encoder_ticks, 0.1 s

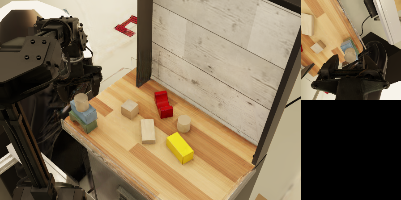R joints 40 -2 31 1 62 -21, 198 169 113, -2 0 -100, -86 51 2, 51. Camera -99 -299 677, 50 45 -74, 67 -74 0
2500,2021,2396,2065,2752,1810,51

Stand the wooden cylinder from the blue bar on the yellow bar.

2506,2021,2391,2058,2746,1818,51
